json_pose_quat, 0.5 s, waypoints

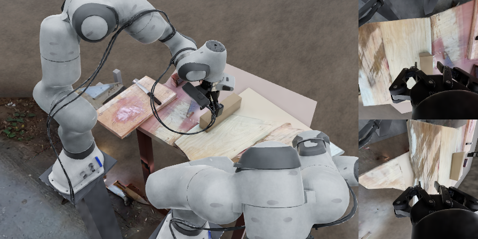R 364 -435 104, 26 54 -80, 35 72 60, 48. L 425 -57 117, -1 1 -100, 32 95 1, 67. Camera -403 -485 1149, 54 37 -76, 57 -82 0
{"right": {"position": [0.364, -0.435, 0.104], "rotation": [0.071, 0.216, 0.924, 0.308], "gripper": 0.048}, "left": {"position": [0.425, -0.057, 0.117], "rotation": [0.004, -0.162, -0.987, -0.006], "gripper": 0.067}}

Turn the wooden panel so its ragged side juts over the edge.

{"right": {"position": [0.506, -0.458, 0.096], "rotation": [0.026, 0.231, 0.964, 0.126], "gripper": 0.046}, "left": {"position": [0.284, -0.026, 0.086], "rotation": [0.000, -0.234, -0.972, -0.001], "gripper": 0.048}}
